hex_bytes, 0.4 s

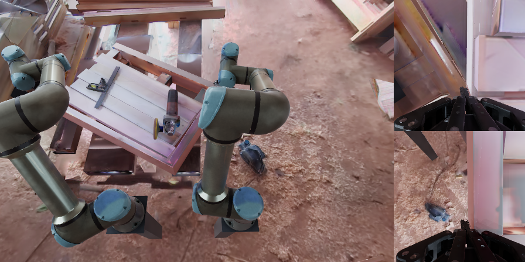R 157 958 775, 1 100 0, -85 1 52, 1. L -768 961 746, 0 100 0, 86 0 -50, 0. Camera 1048, 1 87 50, 100 -1 0

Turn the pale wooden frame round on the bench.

76E8657FC7F7810779FFC7428657EA80781477FFF6
